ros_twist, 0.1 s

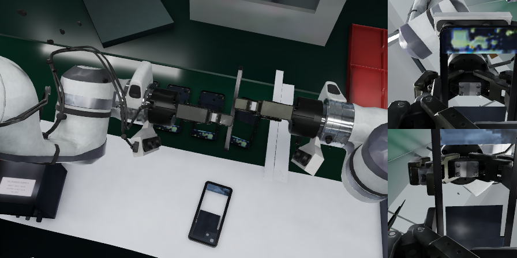R 453 -22 343, -1 100 0, -50 -1 87, 88. L 426 -23 321, -2 -100 3, 51 -4 -86, 77. Camera 75 -27 947, 45 10 -89, 22 -97 0

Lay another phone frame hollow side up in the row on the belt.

right_twist: {linear: {x: -0.001, y: -0.037, z: -0.001}, angular: {x: 0.00, y: 0.00, z: 0.00}}
right_gripper: {position: 0.088}
left_twist: {linear: {x: 0.001, y: 0.017, z: 0.002}, angular: {x: 0.00, y: 0.00, z: 0.00}}
left_gripper: {position: 0.036}
